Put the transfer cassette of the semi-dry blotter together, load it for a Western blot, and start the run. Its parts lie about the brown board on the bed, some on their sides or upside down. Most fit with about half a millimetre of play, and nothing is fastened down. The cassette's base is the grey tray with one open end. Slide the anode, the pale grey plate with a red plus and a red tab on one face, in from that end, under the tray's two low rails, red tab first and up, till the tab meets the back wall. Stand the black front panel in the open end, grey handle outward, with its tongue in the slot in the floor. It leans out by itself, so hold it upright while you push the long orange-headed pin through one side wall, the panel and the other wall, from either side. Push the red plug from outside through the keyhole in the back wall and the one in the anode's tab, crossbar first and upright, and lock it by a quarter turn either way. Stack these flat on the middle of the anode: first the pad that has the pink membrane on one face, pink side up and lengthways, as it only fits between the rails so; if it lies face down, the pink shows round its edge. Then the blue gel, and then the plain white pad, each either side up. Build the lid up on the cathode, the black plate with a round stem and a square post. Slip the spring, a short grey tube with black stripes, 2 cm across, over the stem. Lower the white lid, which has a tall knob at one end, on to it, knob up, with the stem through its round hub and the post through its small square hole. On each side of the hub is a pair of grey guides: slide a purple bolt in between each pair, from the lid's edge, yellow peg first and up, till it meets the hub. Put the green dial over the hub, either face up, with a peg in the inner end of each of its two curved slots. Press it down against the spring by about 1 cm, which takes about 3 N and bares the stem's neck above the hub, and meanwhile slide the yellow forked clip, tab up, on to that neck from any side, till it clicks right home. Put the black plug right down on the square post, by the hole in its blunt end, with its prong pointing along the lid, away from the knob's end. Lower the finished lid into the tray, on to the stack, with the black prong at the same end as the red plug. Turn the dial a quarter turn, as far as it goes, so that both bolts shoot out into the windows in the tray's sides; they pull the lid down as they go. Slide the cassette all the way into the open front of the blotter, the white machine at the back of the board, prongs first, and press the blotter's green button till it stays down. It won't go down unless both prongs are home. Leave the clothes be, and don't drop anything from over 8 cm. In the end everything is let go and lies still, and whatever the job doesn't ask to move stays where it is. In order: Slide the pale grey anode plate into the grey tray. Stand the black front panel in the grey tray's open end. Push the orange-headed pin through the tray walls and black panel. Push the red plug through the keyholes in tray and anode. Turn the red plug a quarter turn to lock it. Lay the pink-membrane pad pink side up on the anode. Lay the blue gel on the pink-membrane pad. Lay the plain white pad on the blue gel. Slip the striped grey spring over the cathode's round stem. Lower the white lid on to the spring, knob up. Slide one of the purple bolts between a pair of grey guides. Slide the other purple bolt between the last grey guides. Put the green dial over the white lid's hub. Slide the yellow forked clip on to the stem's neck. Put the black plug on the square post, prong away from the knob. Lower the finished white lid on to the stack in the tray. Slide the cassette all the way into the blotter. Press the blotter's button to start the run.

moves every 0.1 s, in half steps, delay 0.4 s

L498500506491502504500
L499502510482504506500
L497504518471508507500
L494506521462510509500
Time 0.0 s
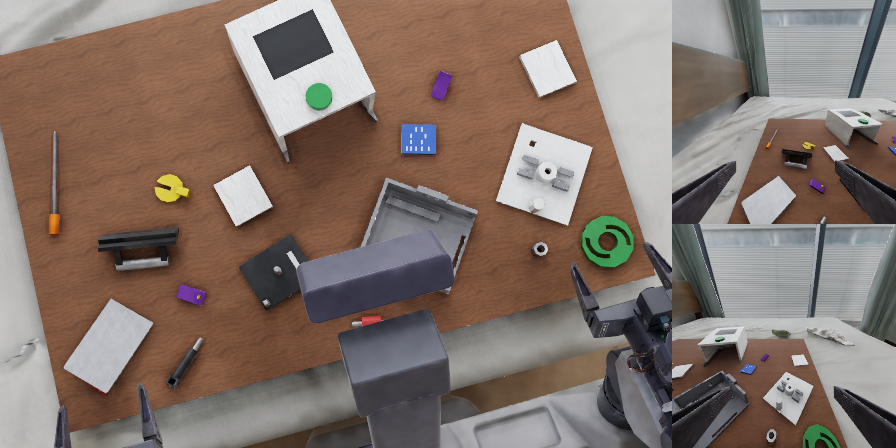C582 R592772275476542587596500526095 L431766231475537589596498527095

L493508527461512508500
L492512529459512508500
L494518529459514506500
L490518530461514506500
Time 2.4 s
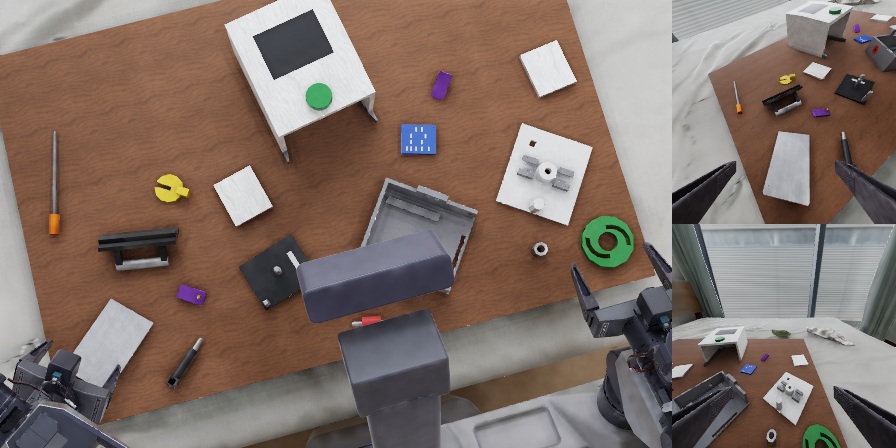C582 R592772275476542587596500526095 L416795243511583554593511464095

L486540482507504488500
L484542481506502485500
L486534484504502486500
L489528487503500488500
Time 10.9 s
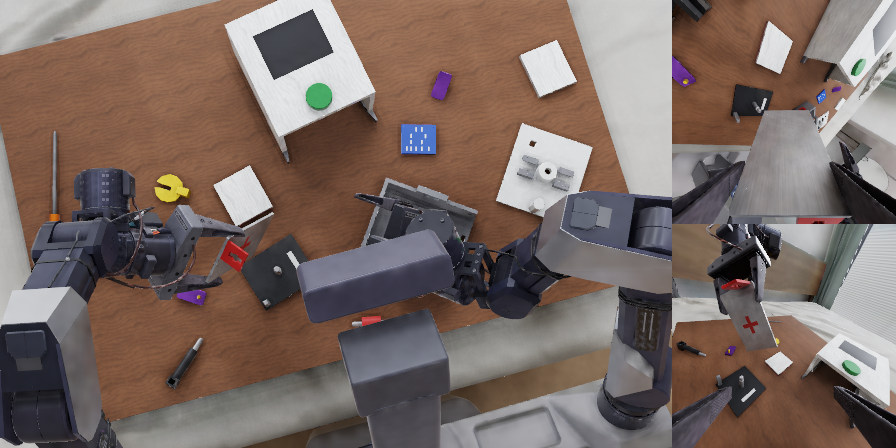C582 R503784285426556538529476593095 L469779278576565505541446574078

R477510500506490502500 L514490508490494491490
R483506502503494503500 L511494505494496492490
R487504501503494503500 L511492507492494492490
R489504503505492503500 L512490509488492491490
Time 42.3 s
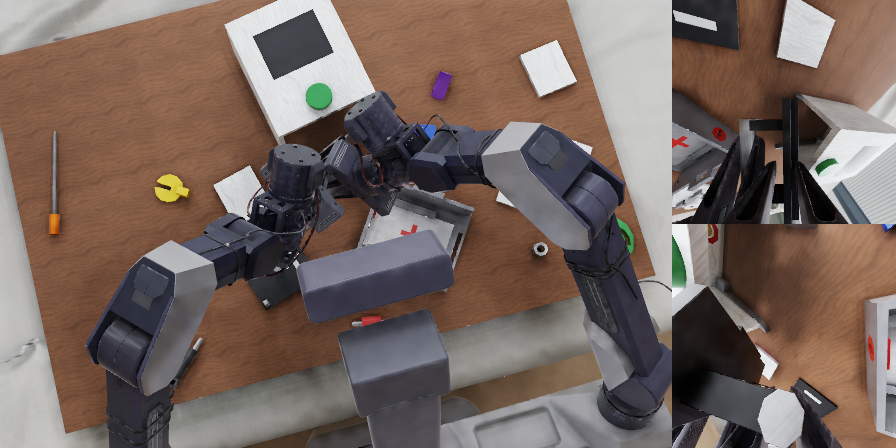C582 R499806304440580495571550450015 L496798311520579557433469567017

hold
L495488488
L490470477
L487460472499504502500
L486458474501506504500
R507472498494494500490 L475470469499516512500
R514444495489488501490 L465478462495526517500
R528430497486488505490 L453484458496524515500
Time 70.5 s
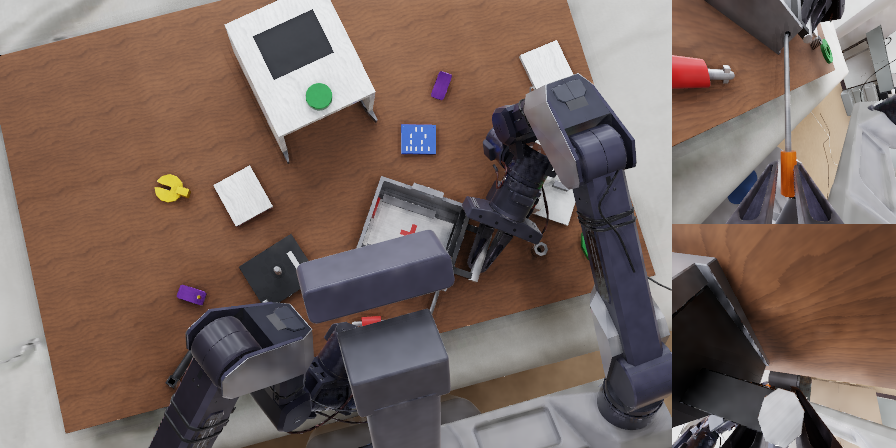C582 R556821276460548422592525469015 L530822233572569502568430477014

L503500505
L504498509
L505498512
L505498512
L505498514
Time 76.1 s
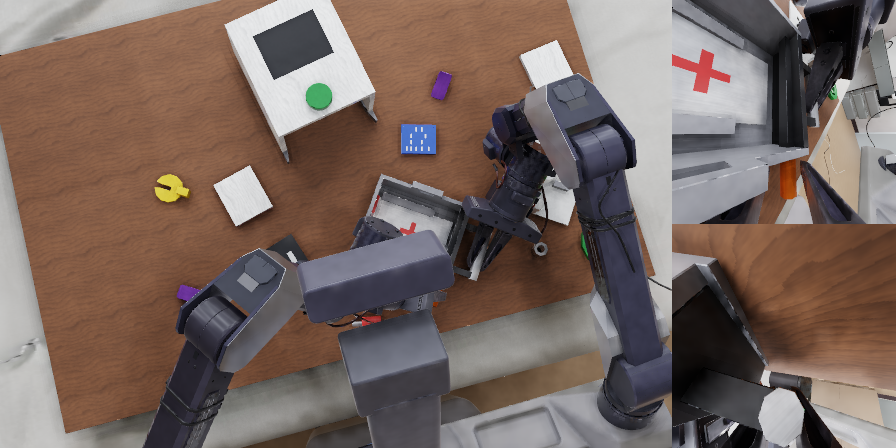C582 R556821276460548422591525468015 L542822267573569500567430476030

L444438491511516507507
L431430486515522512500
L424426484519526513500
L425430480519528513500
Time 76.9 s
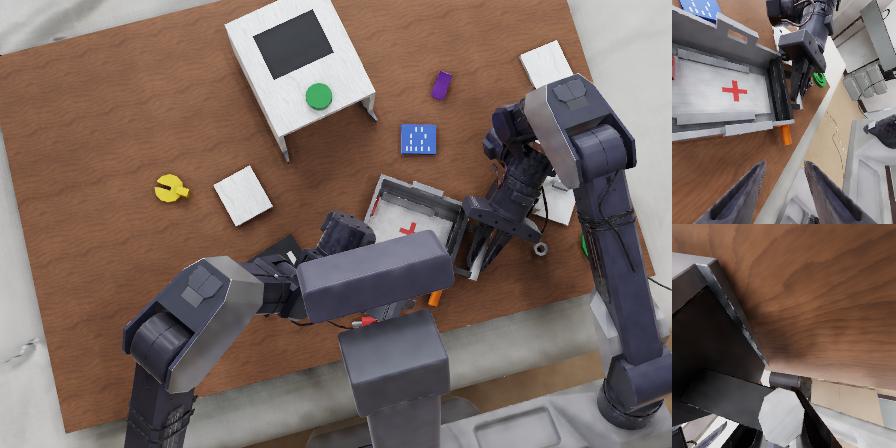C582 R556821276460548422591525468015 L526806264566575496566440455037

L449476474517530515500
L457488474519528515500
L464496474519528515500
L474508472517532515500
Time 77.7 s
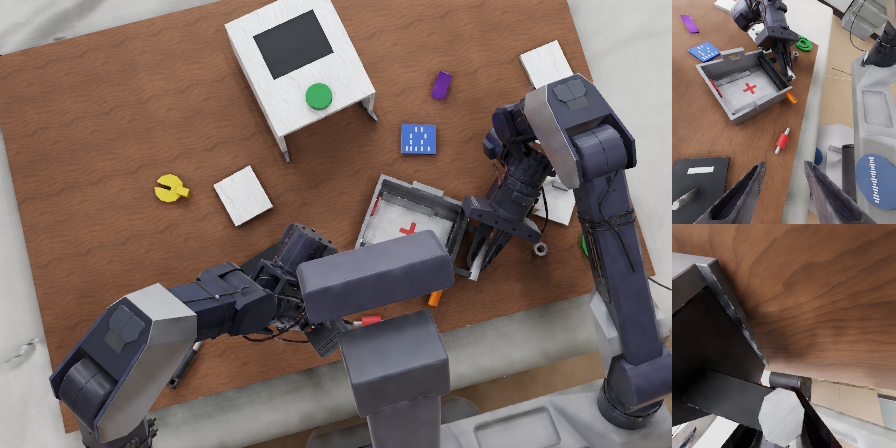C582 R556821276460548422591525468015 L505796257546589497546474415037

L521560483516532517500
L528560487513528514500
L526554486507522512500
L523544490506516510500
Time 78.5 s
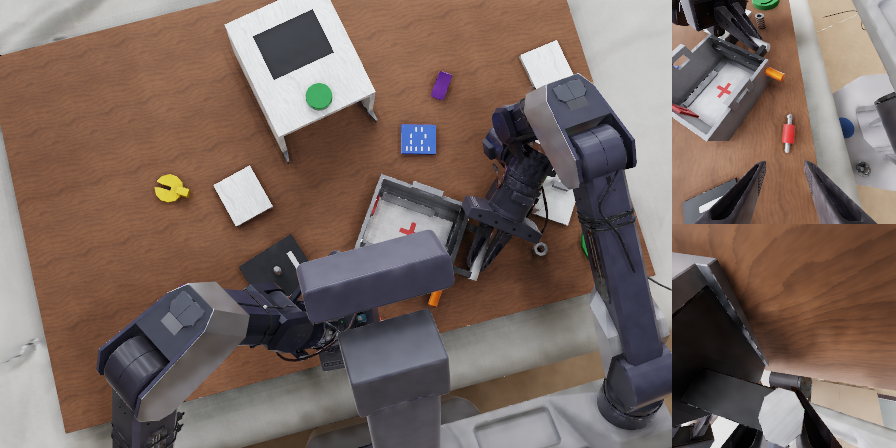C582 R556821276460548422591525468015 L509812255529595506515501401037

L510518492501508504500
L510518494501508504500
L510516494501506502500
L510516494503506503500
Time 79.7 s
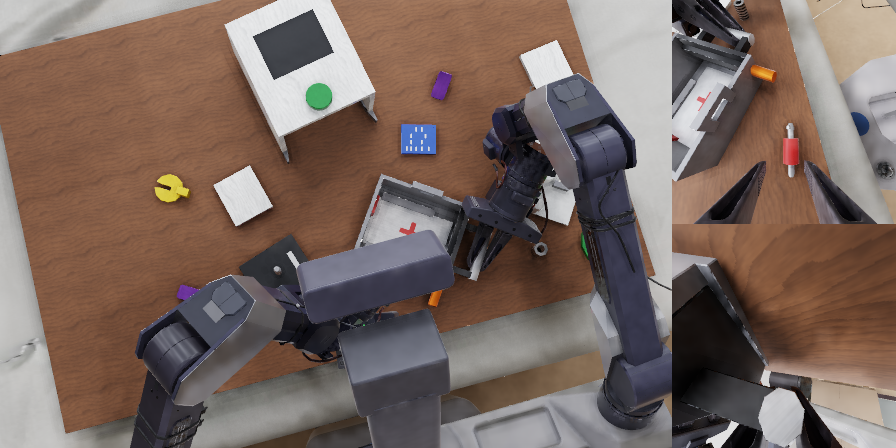C582 R556821276460548422591525468015 L514818256526596508507507400037

L499502498
hold
hold
L500506500494500500500
L501512502488500499500
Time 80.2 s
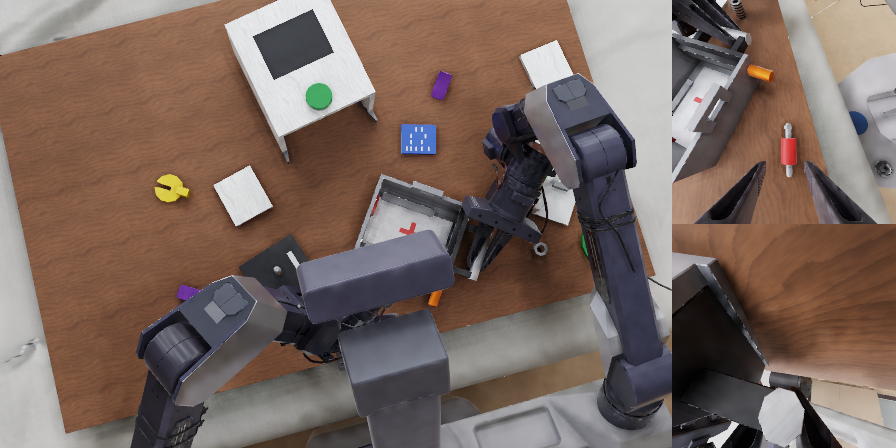C582 R556821276460548422591525468015 L514818255526596508506507400037

L503516505486498498500
L498520508485498500500
L501524504492498500500
L505524505
L505522503
L503518503
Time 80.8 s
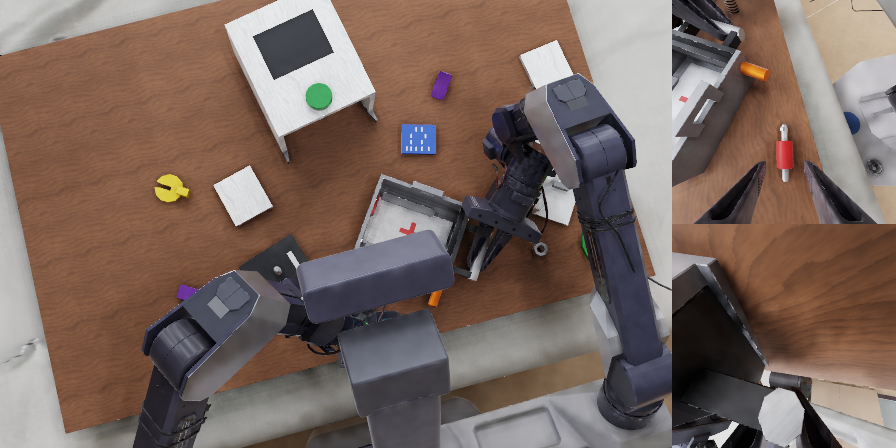C582 R556821276460548422591525468015 L515820254526597500505499400037

L503514505
L505514503
L505514503
L505514503
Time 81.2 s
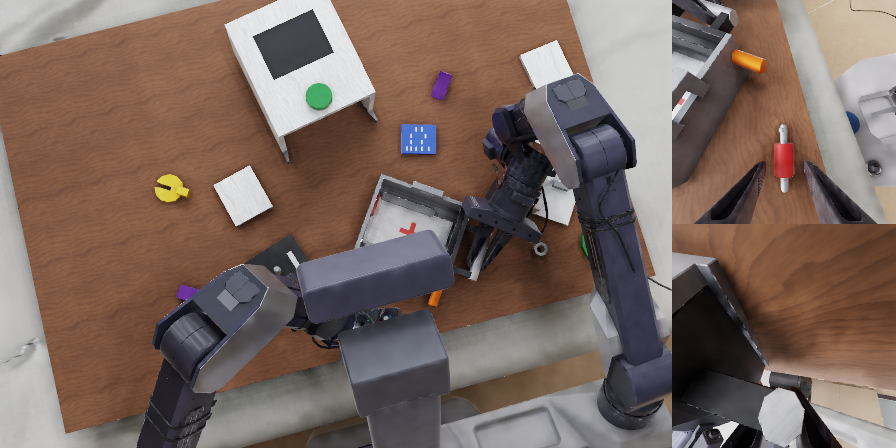C582 R556821276460548422591525468015 L515825254525597498505497400037

L503510505
L500504506
L500500506
L500500506
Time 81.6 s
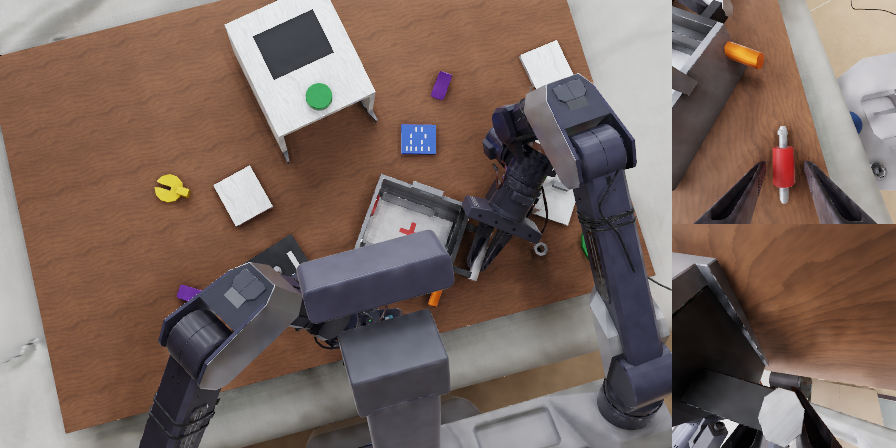C582 R556821276460548422591525468015 L516827254525597498505497400037

L501500504501498498463
L501500504501498498463
L499500504500500500477
L499498502500500500481
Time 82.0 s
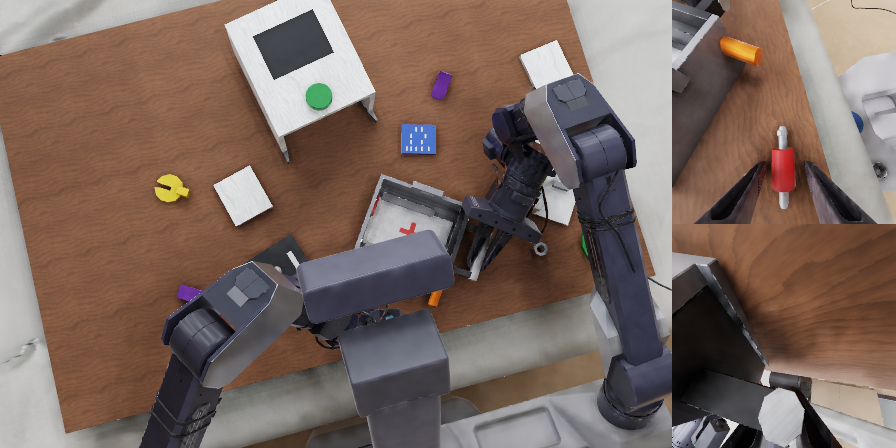C582 R556821276460548422591525468015 L516828254525597498505497400037

L499500502500500500481
L500500500500500500481
hold
hold
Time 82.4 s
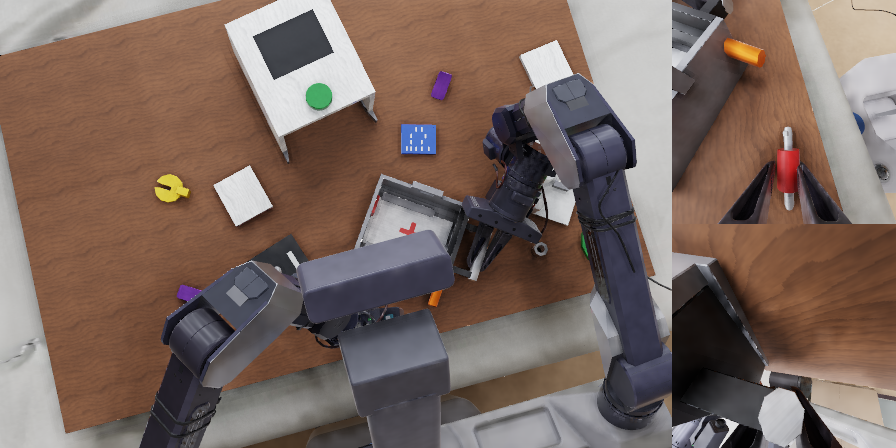C582 R556821276460548422591525468015 L517828255526597498505497400020

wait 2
L500478500
L500456500
L499430518509506498490
L499412533516514494490
L489416563520516493490
L480426588520514495490
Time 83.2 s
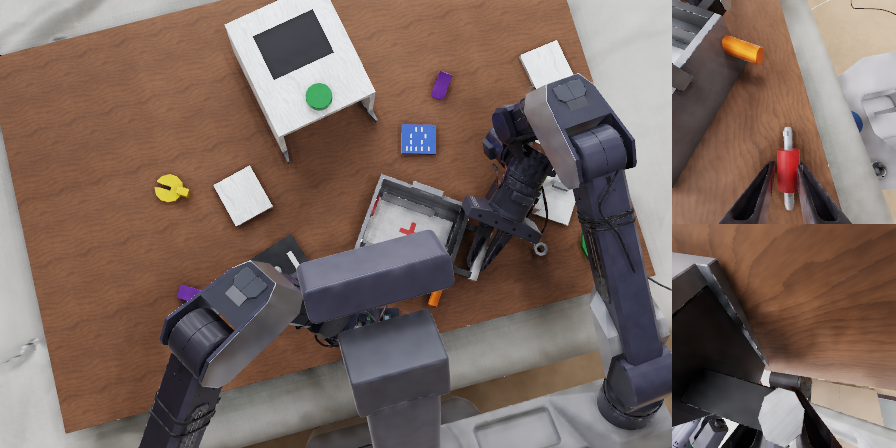C582 R556821276460548422591525468015 L515826254525597496505495400020

L478452591518510496490
L475472584513508497490
L478486573511508499490
L480494573511508499490
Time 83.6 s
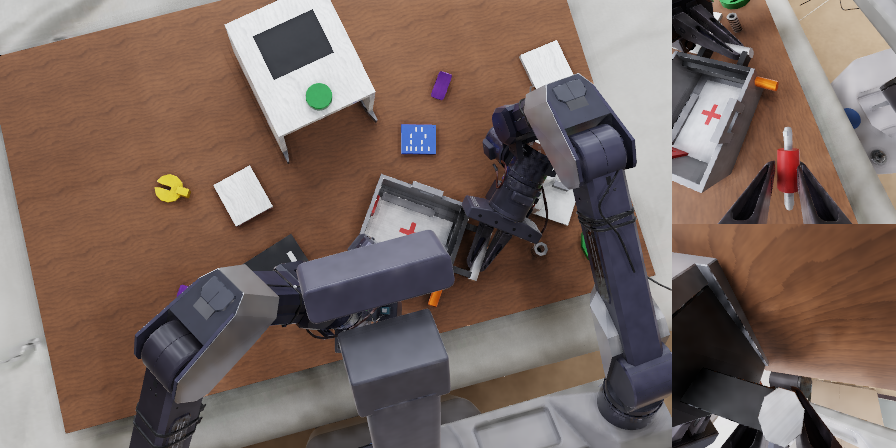C582 R556821276460548422591525468015 L515813261527596503494505400020

L481504571509508498490
L479508571508508500490
L479518569508508500490
L483526570511510499490
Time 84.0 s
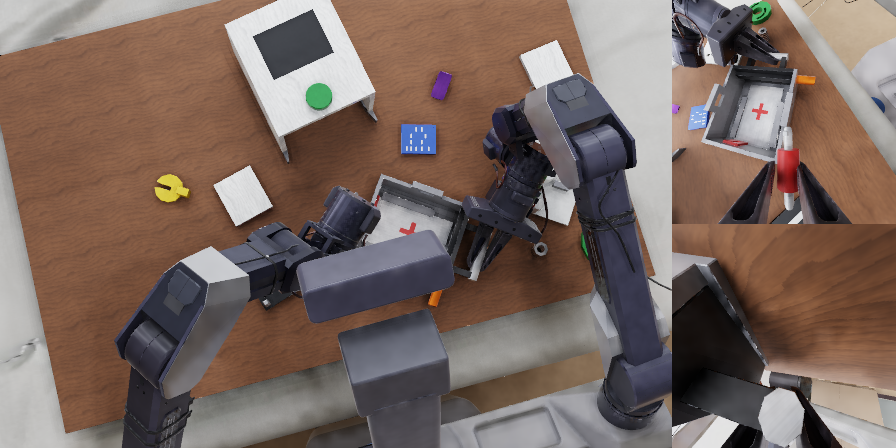C582 R556821276460548422591525468015 L510806278530595510486515402020

L482532566511510499490
L487540555508508500490
L492542544508508500490
L497542532506508500490
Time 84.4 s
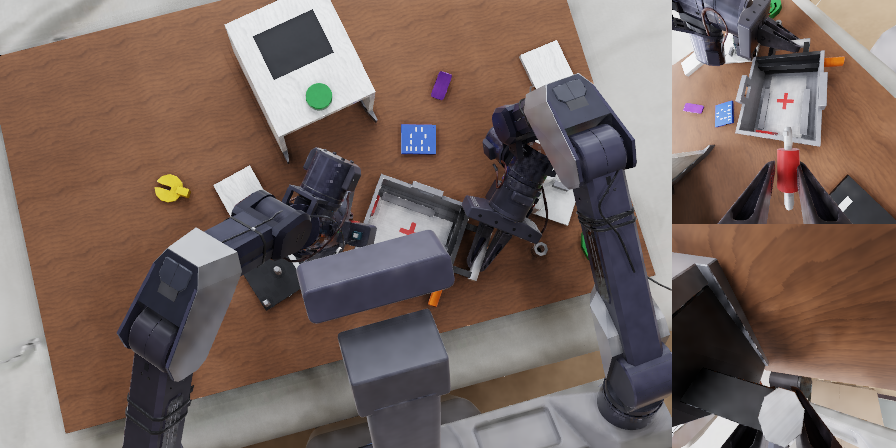C582 R556821276460548422591525468015 L507808292532594515479523405020

L498536524506506500490
L499526520504504499490
L499522510502502499490
L500520506504502499490
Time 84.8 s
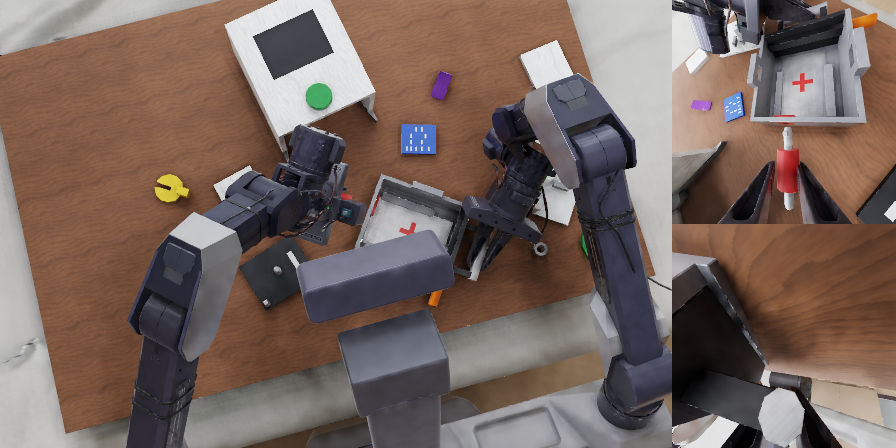C582 R556821276460548422591525468015 L505814302533592519472529408020

L501520502
L501520498502504501490
L500520500
L500518500500502500490
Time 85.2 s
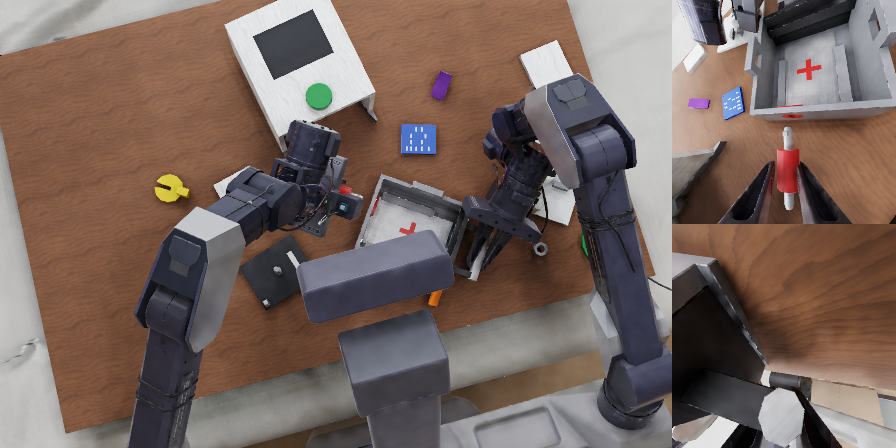C582 R556821276460548422591525468015 L505818306535591521470532410020

L502516501500502500490
L502510501
L500504500
hold
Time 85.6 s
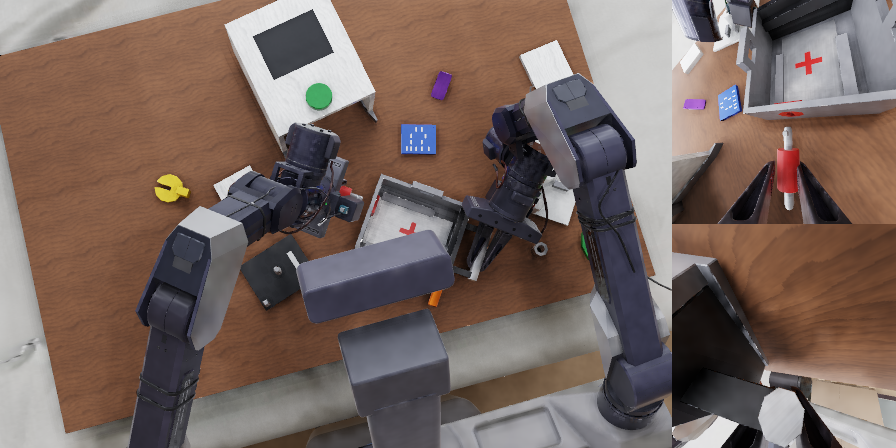C582 R556821276460548422591525468015 L505822306535591522468534411020

hold
hold
hold
hold
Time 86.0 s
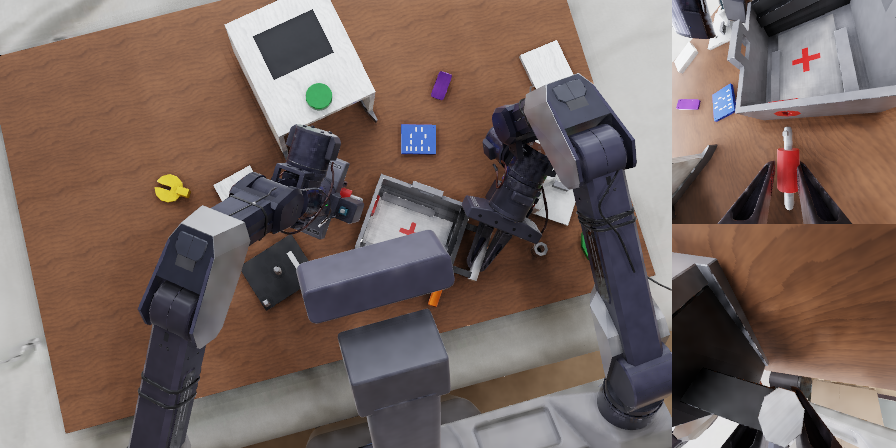C582 R556821276460548422591525468015 L505823306535591522468534411020

L507500498
L512500495
L514500493
L514502493502500501490
L515502492
L510502492
L505502495
L503502497
L503502497
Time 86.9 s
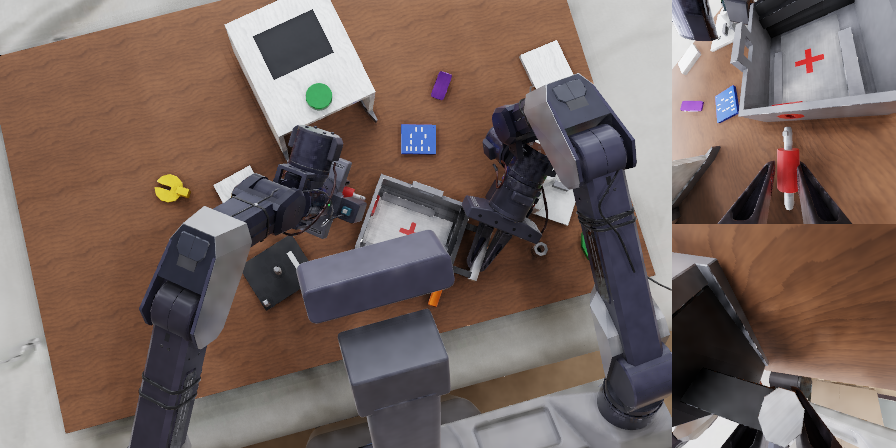C582 R556821276460548422591525468015 L506823306535591523468535412020

L503502497
L503502497
L503502497
hold
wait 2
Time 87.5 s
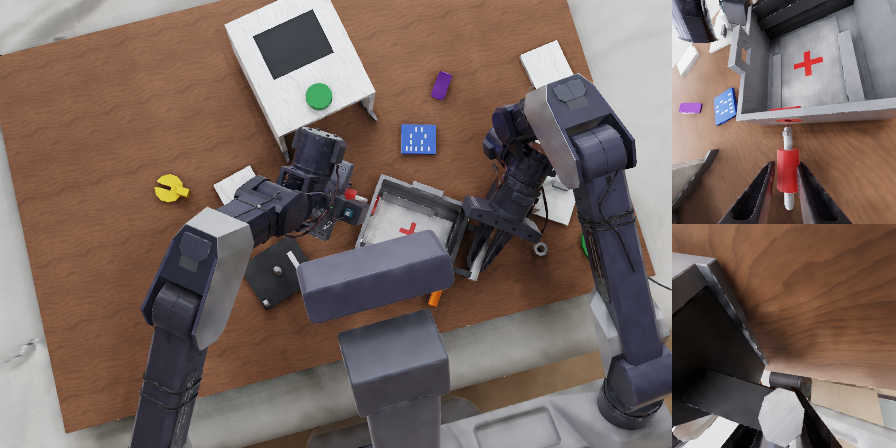C582 R556821276460548422591525468015 L507823306535591523468535412020

hold
L502496501501502498490
L504494499
L504496499
L502496501
hold
L499496502
L502498501
L506500500
L509500498
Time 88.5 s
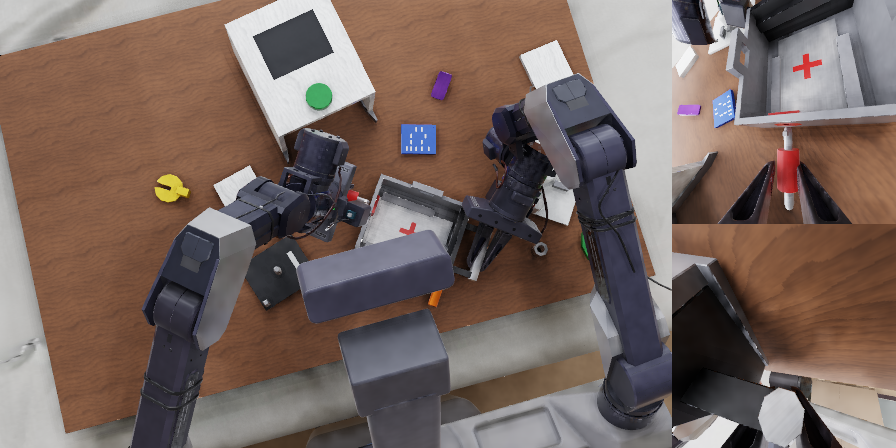C582 R556821276460548422591525468015 L508823305535591523468535412020

L509500498
L509500498
L509500498
L509500496
L509500496
L511500497
L514500495
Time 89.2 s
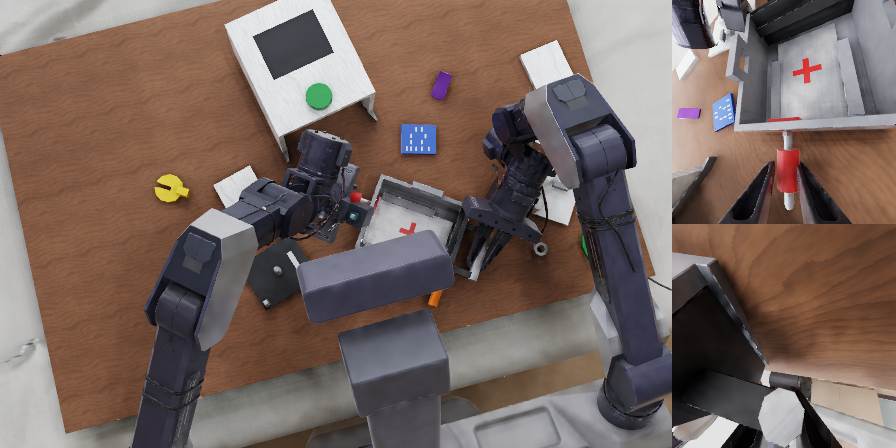C582 R556821276460548422591525468015 L509823305536591523467535412020

L516500496
L516500494
L516500496
L516500496
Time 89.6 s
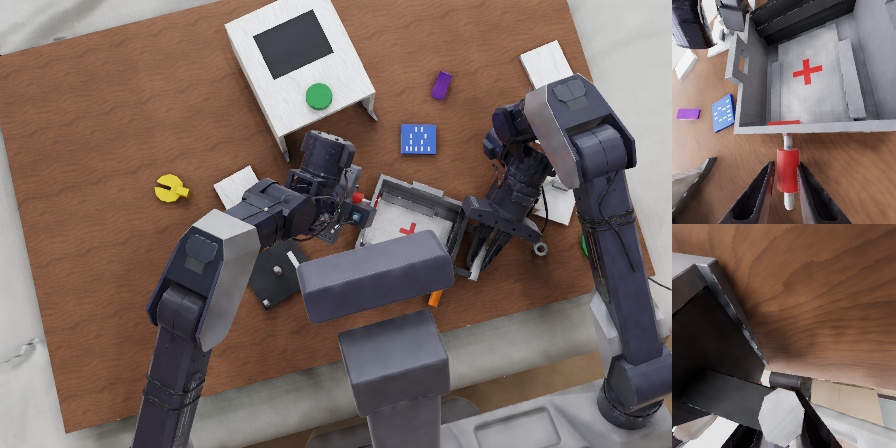C582 R556821276460548422591525468015 L510823304535591523468535412020

L511500497
L507500498
L504500499
hold
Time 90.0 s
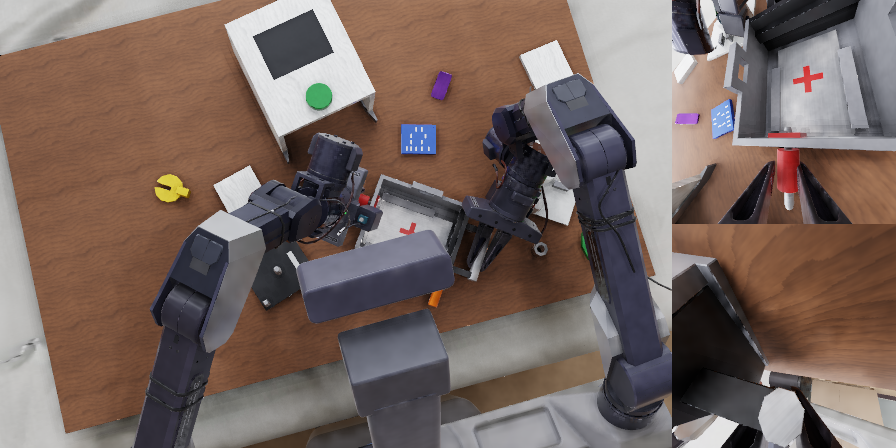C582 R556821276460548422591525468015 L512823303535591523467535412020

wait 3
L499500502509498496490
L495500503516498494490
L495498505525500490490
L495498505530500489490
L497498505532498488490
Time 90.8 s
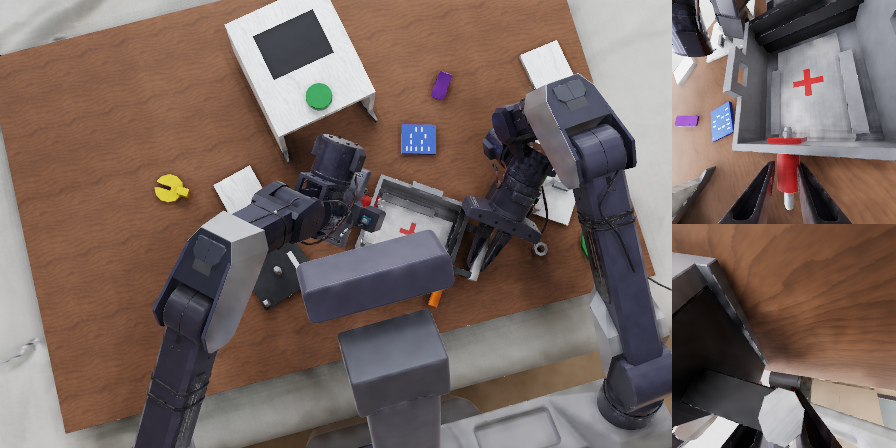C582 R556821276460548422591525468015 L513823303536590524468536412020

L495498503532500488490
L496500501532500488490
L496502501530500489490
L496504501530500489490
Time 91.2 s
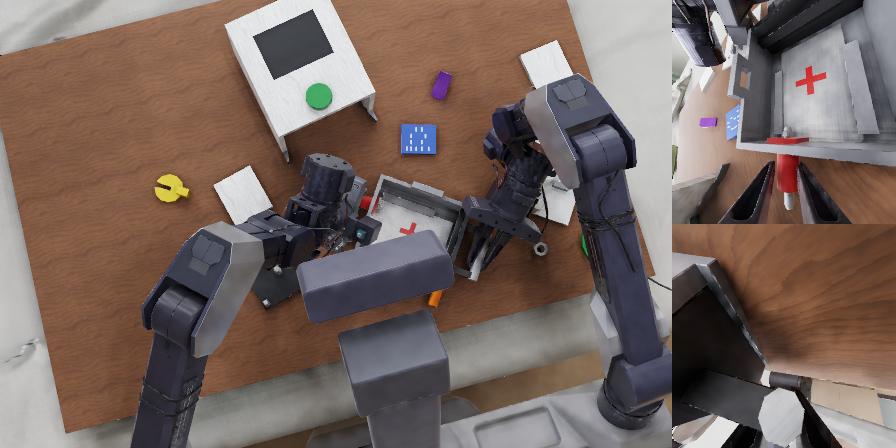C582 R556821276460548422591525468015 L513823303542581541472555421020

L496504501532500490490
L496502501532500490490
L496502501530500489490
L496504501523500492490
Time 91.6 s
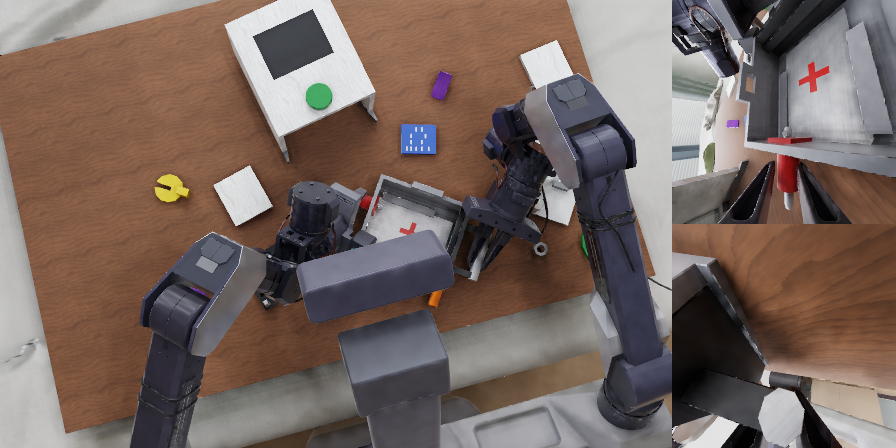C582 R556821276460548422591525468015 L513823303547568556476571434020

L496504501519500493490
L496504501511500497490
L496504501
L496504501
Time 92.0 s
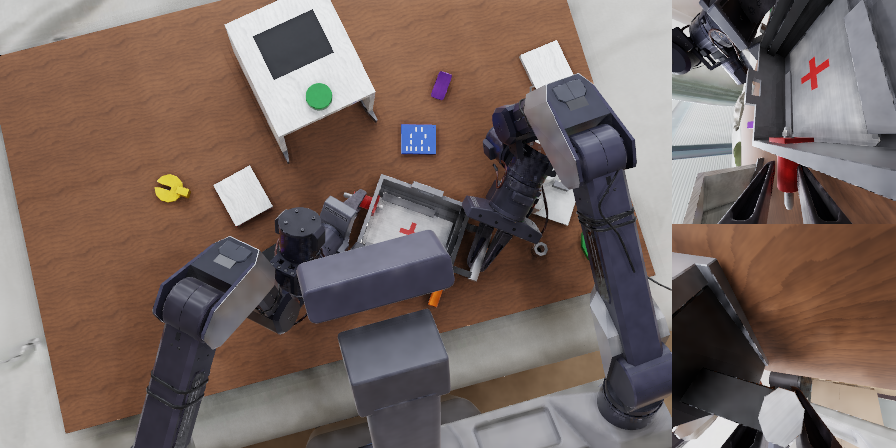C582 R556821276460548422591525468015 L513823303552551568482585450020

L496502501
L496504501
L496504501
hold
